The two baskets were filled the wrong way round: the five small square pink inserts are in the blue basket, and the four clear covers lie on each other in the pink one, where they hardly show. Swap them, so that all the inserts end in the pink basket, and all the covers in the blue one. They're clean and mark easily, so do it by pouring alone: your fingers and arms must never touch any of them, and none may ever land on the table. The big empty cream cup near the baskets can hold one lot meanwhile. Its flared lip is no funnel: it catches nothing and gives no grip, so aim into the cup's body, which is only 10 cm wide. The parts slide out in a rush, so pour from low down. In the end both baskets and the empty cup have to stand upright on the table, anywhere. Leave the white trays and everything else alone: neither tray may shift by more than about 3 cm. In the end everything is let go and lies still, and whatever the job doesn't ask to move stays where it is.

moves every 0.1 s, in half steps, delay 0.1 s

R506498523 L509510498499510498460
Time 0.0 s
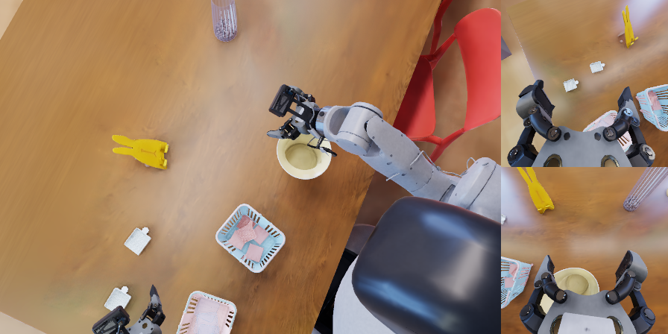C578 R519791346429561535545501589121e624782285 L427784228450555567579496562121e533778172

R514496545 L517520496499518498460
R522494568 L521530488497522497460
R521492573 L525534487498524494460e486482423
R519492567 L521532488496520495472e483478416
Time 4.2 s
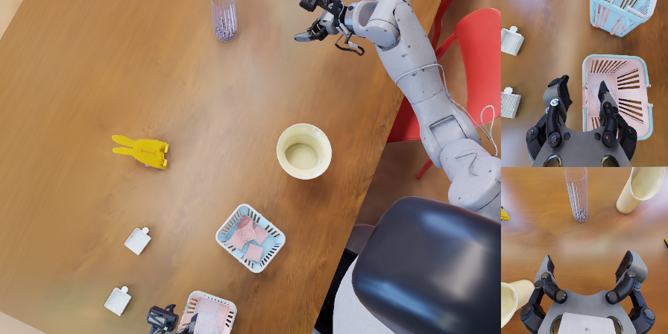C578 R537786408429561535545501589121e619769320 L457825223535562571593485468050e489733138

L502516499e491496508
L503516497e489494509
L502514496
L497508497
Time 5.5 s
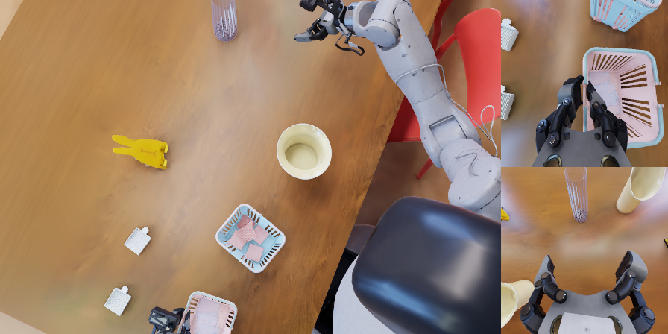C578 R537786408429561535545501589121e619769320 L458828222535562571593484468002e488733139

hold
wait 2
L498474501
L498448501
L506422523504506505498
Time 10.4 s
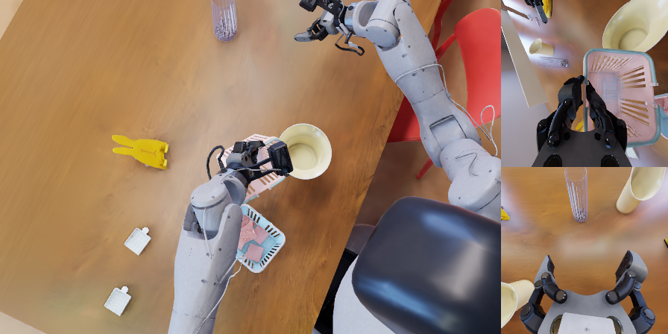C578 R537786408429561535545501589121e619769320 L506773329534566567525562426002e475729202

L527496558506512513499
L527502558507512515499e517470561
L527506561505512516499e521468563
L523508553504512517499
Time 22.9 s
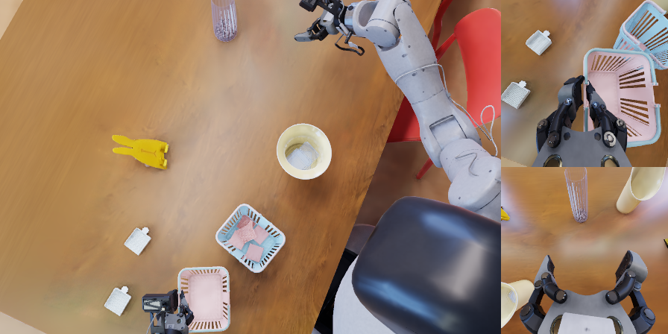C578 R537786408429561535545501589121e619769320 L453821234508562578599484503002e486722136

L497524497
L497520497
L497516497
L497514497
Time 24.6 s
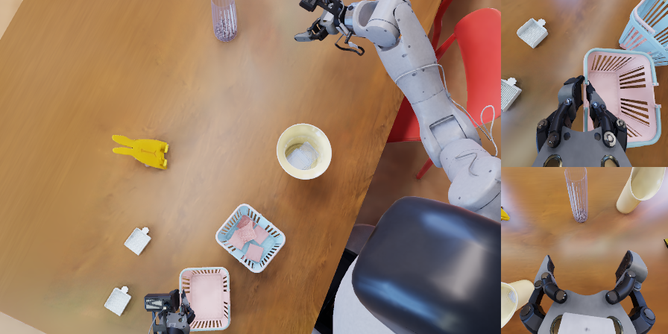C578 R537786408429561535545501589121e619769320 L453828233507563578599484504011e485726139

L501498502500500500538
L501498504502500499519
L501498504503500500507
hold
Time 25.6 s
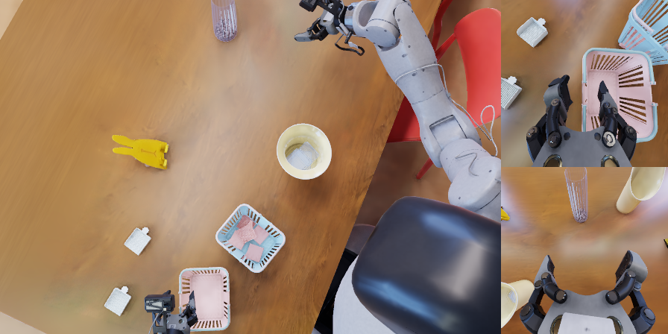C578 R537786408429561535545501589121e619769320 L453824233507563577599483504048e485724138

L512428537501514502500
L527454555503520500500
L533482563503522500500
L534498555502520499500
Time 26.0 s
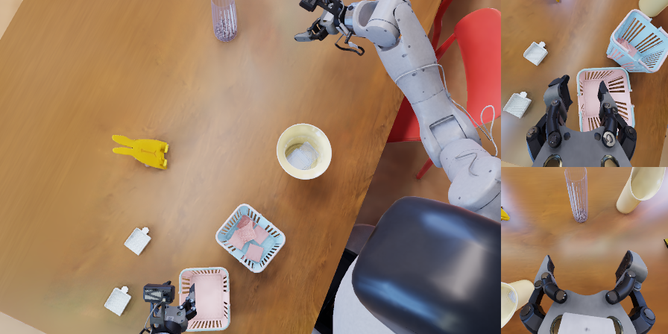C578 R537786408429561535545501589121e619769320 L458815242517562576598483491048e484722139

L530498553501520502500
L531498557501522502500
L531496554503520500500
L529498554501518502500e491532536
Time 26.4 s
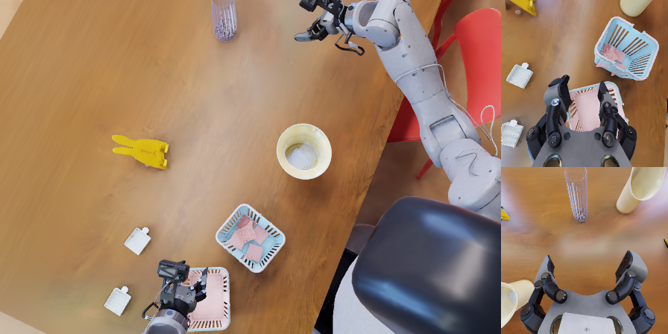C578 R537786408429561535545501589121e619769320 L466815253528562573596483477048e480727146

L534500557498522501500e489534543
L534498555502520499500
L531500554503520500500
L532500559501520502500
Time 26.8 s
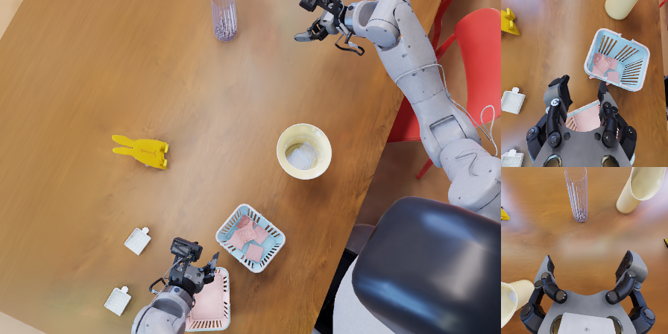C578 R537786408429561535545501589121e619769320 L473816264539562568591484463048e478732155

L531500554501518502500
L532500552500520500500
L532502552500522500500
L530500553501520502500
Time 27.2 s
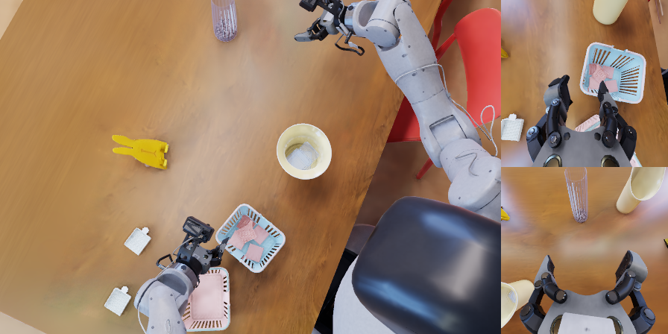C578 R537786408429561535545501589121e619769320 L482816277550562561584484448048e476736166

L517500530501510502500
L513500523500508500500
L513502523500508500500
L514500527500510500500
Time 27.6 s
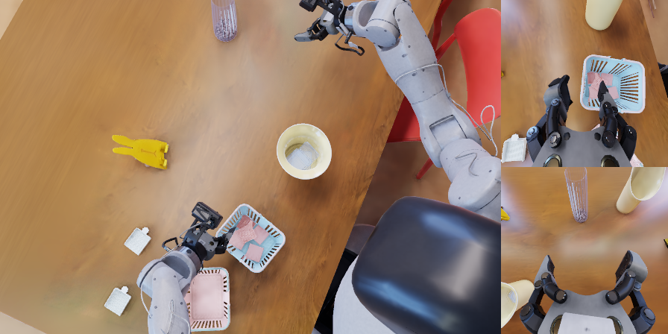C578 R537786408429561535545501589121e619769320 L485816282553561558581484443048e475737173

L511500520500508500500e491488533
L507500518501506502500e490482529
L506500513
L507500512498504501500
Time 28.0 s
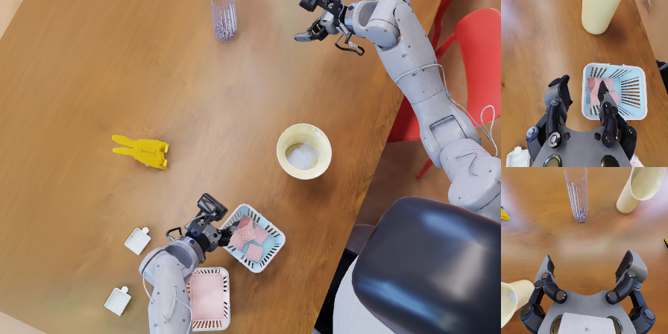C578 R537786408429561535545501589121e619769320 L488816285556562556578485439048e474736179

L507500512500504500500
L506500513500506500500
L505500509e494486521
L502498506e493484514
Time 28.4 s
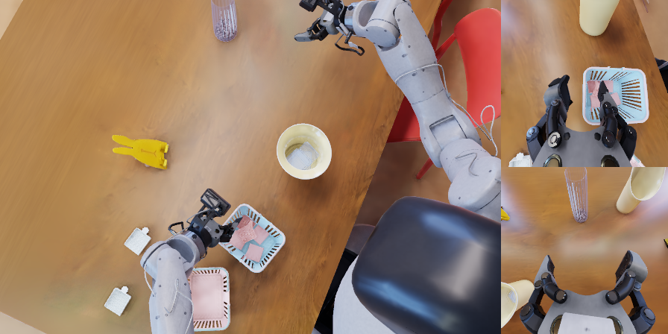C578 R537786408429561535545501589121e619769320 L489816287557562554576484437048e474736182

L497500500
hold
hold
hold
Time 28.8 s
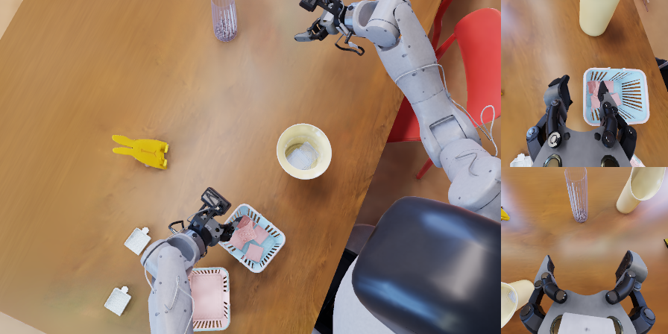C578 R537786408429561535545501589121e619769320 L489816287557562554576485437048e474735183

L500510500
L500522497
L504534492
L504536492
L503532495e503502516
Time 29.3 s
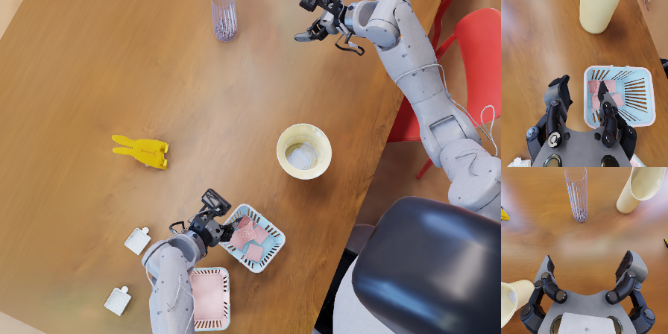C578 R537786408429561535545501589121e619769320 L489821287557562554576485437048e474736184

L503520497e497492515
L499516496
L499514498
L500516497500502500500
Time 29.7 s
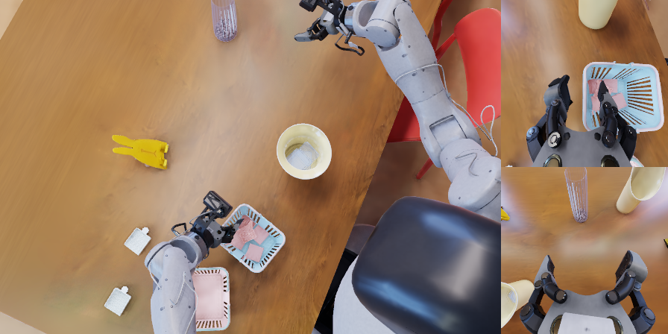C578 R537786408429561535545501589121e619769320 L489824287557562554576485437048e475736186

L502516496
L502518496
L502518496e499494514
L502512496e496488514
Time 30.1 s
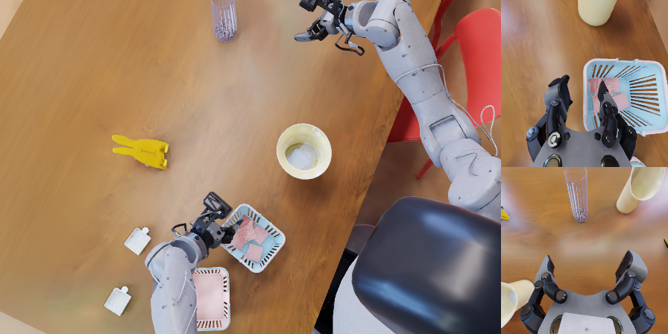C578 R537786408429561535545501589121e619769320 L490828286558561554575484436048e475737188

L497506497
hold
hold
hold
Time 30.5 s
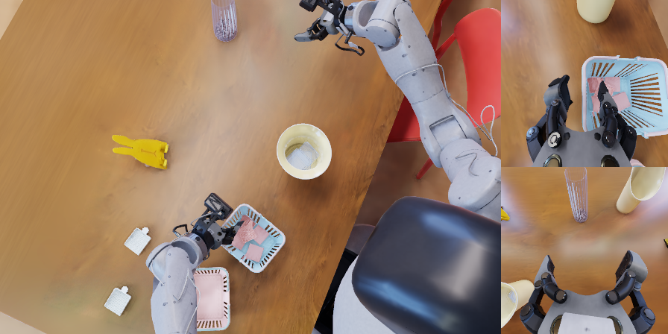C578 R537786408429561535545501589121e619769320 L490828286558562553575484436048e475736189

hold
L500500500500500500460
L500500500500500500460
L500500500500500500463
L500500500500500500482
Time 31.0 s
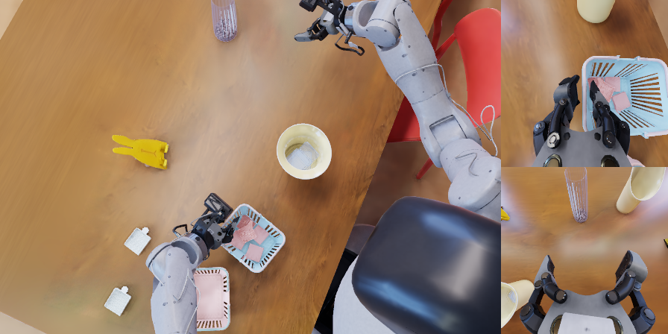C578 R537786408429561535545501589121e619769320 L490828286558562553575484436003e475736189

hold
hold
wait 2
L500472500
L500444500
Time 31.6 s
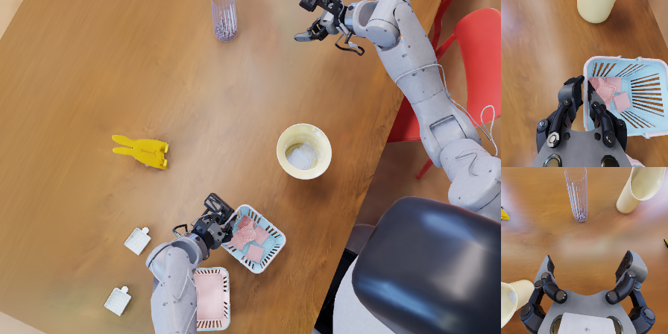C578 R537786408429561535545501589121e619769320 L490825285558562553575484436002e473733186

L490412500505502506499
L482394497510506512499
L471392493515508519499
L467400491516510523499
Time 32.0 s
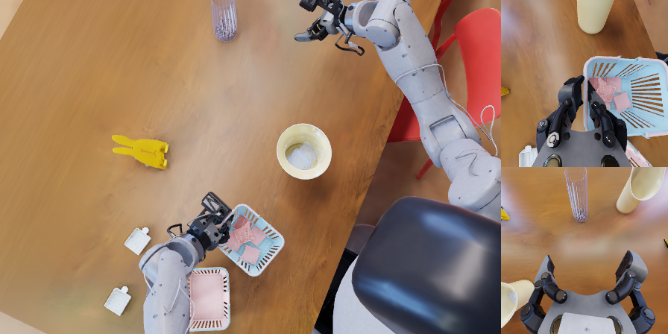C578 R537786408429561535545501589121e619769320 L485806284554564555574496432002e471725180

L479442494510506515499
L493478501504502505499
hold
hold
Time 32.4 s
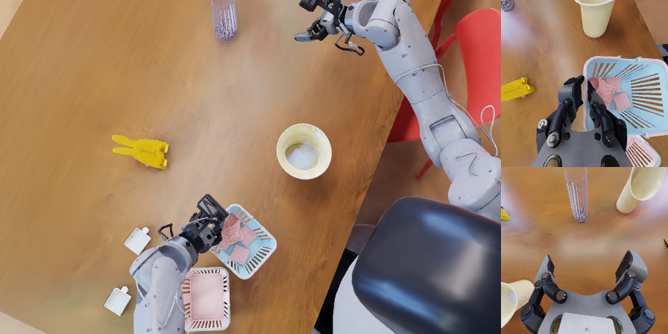C578 R537786408429561535545501589121e619769320 L483800284552565556572502431002e470719174

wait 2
L493480495504504505499
L485460491507506512499
L471442490514508520499
L463438486517510524499
L460450483520512528499
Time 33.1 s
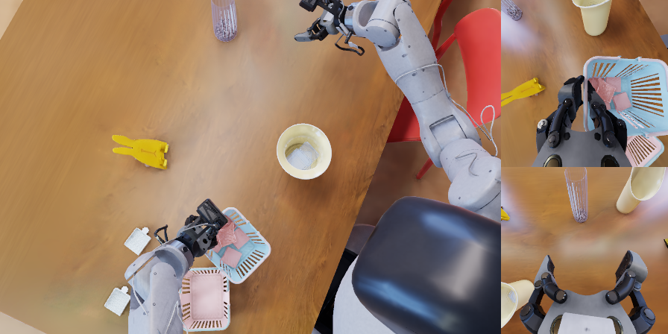C578 R537786408429561535545501589121e619769320 L478791281547567558567516427002e470716170

L462460482520512528499
L464468478517512527499e506474464
L464470478518512529499e506474464
L464478475518512529499
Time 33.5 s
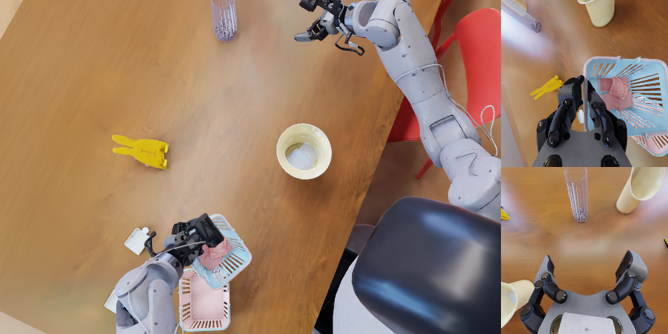C578 R537786408429561535545501589121e619769320 L470783277537567564552542425002e471712161

L466482474519512526499
L467484473519512526499
L467488473518512529499
L470492473516510526499
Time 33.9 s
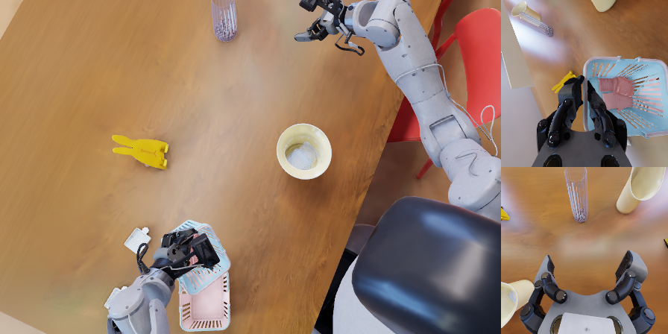C578 R537786408429561535545501589121e619769320 L463780272530565570535561428002e473710154

L475496476514510520499
L481498480511508517499
L485502484509504514499
L487504487506504511498
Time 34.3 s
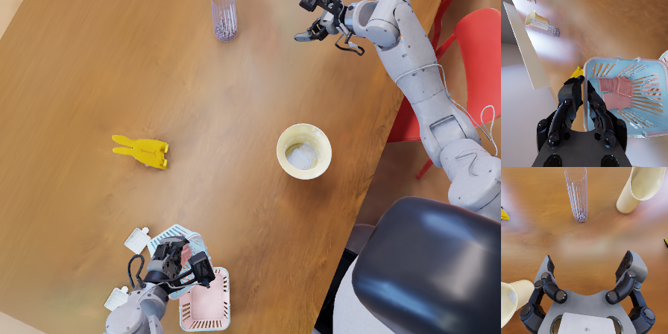C578 R537786408429561535545501589121e619769320 L459779269526563573523569432002e475710150

L494506489506504508499
L490504490506504508498
L490506488504504507499
L488504489505502509499
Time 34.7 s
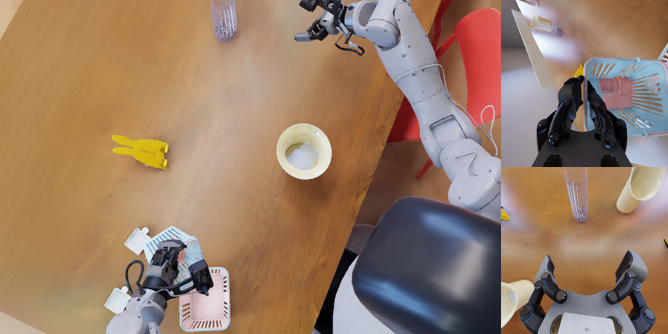C578 R537786408429561535545501589121e619769320 L457779267524562575516573434002e476710148

L491504492505502506499
L496502495
hold
hold
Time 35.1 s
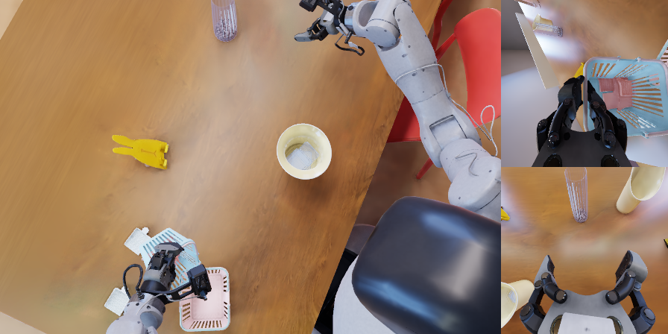C578 R537786408429561535545501589121e619769320 L457780266524561576515575435002e476710147

hold
L512502496504506507499
L525504493507510512499
L544506482511514517499
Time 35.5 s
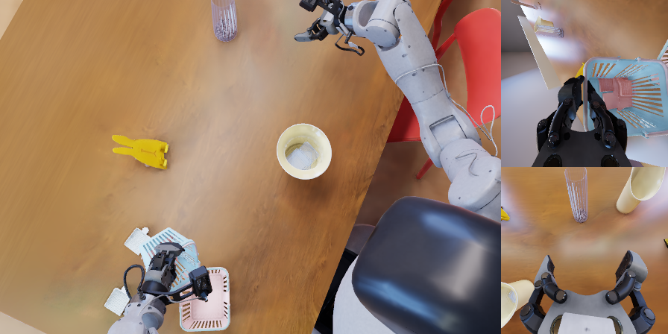C578 R537786408429561535545501589121e619769320 L459780266523560576508577437002e478710145

L554506474515518524499
L557508469517518524499
L556508467518518522499
L547508469516516520499
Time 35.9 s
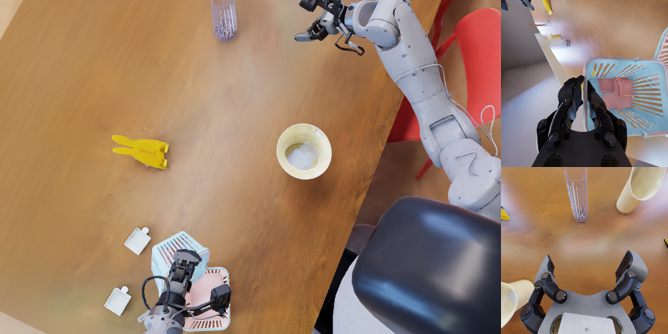C578 R537786408429561535545501589121e619769320 L471780259524554581483584449002e482710138

L541506474517514517499
L534506478514510514499
L529506479513508513499
L525504477516508510499
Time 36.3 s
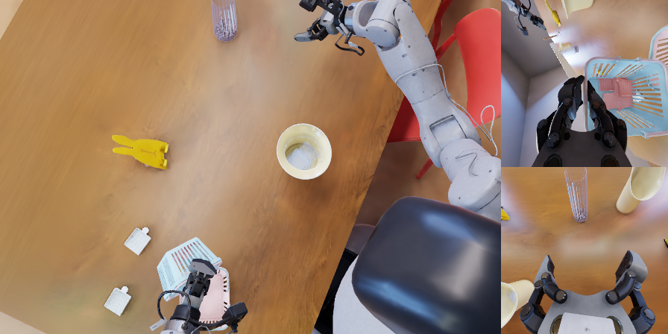C578 R537786408429561535545501589121e619769320 L478780255525546585469587461002e486710133

L521504475516506510499
L517508473515504509499
L520506474516506507499
L518508472518506509499
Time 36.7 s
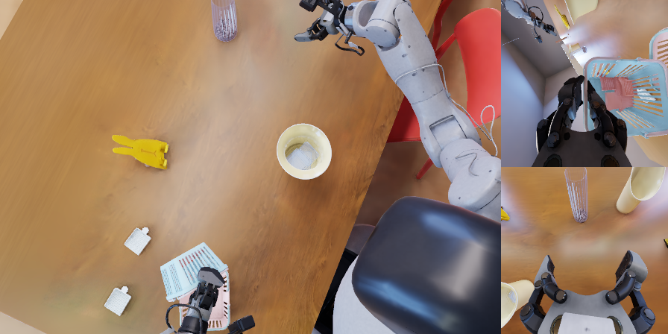C578 R537786408429561535545501589121e619769320 L483780250526537589461589475002e488710131

L513510471518504509499
L513510471516502507499
L513510471516502507499
L509508482508500504499
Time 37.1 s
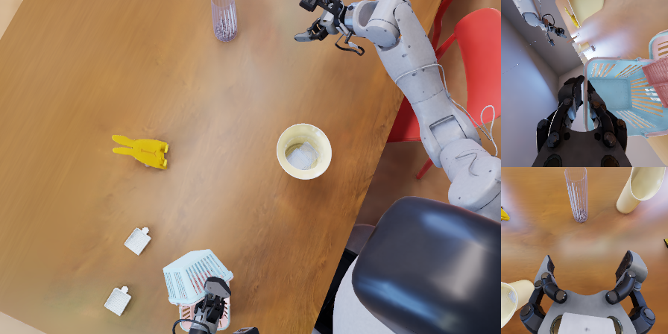C578 R537786408429561535545501589121e619769320 L486781244526527593455588487002e489711130

L506510485505500503499
L507506484512502505499
L509510482511502504499
L505508491
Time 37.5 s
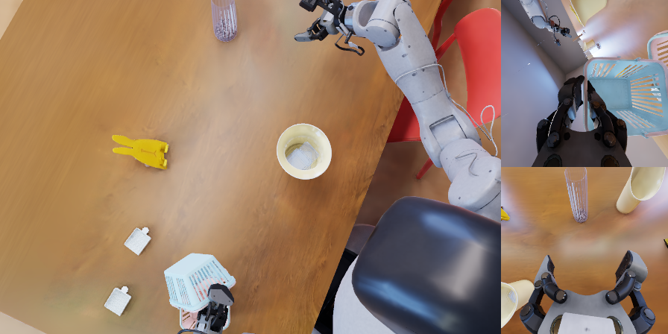C578 R537786408429561535545501589121e619769320 L487782241527522594452588493002e489712130

L504504492504500502499
L505504491508500504499
L505506488508500504499
L505508488508500504499
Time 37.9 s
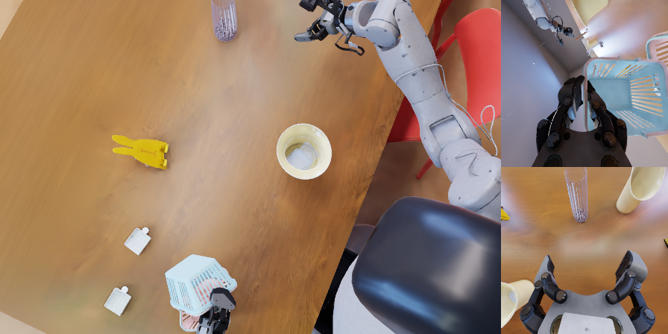C578 R537786408429561535545501589121e619769320 L488782239526518595450587497002e489713131

L505506491507500502499
L505504496
hold
hold
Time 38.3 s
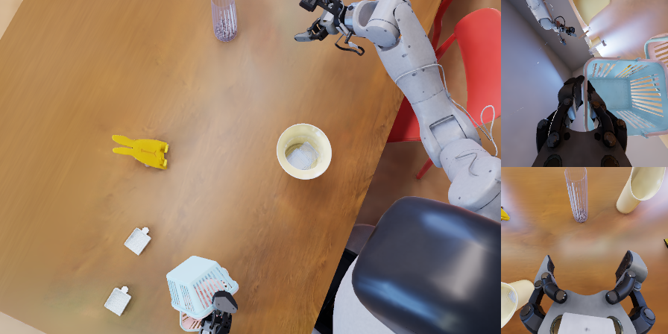C578 R537786408429561535545501589121e619769320 L489783238526516595449586500002e489713131

hold
L502486512495498494499
L502474522490494485499
L502456534488492479499
L503450542484490474499
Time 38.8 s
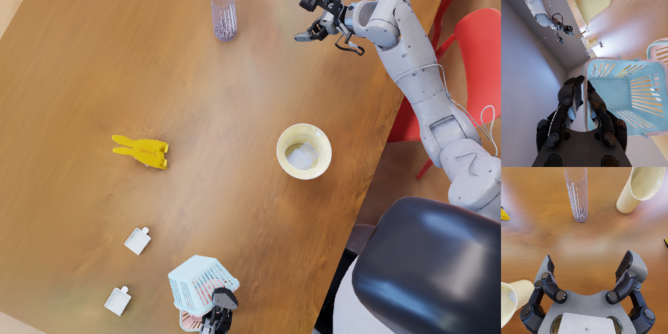C578 R537786408429561535545501589121e619769320 L488780242524521595458590491002e490711129

L505450547484490474499
L505458547484490474499
L502470547483490473499
L502476547484490471499
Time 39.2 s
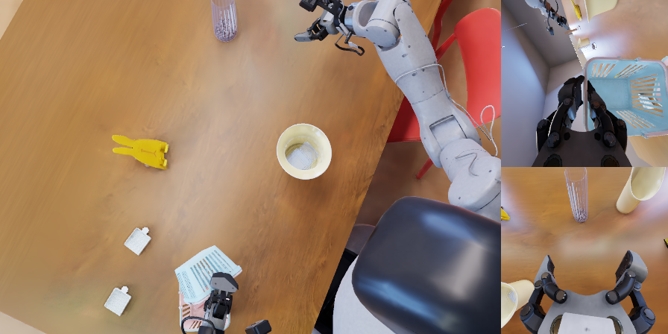C578 R537786408429561535545501589121e619769320 L487774252521531593482594472002e491709129

L504486549484490471499
L504494549483490473499
L504498549483492473499
L501500548483492473499
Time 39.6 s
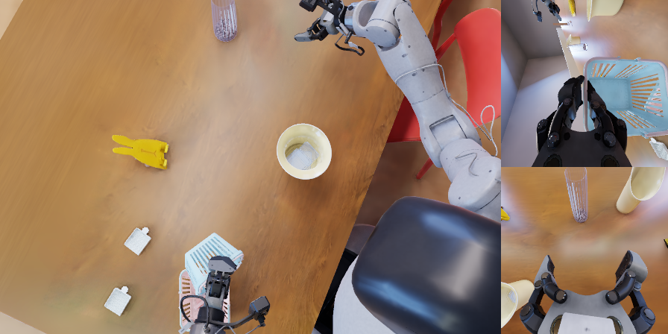C578 R537786408429561535545501589121e619769320 L487774261521538590503592460002e487710133

L498506548483490473499
L497508547483488473499
L498512545481490474499
L495512545481490474499e475522541
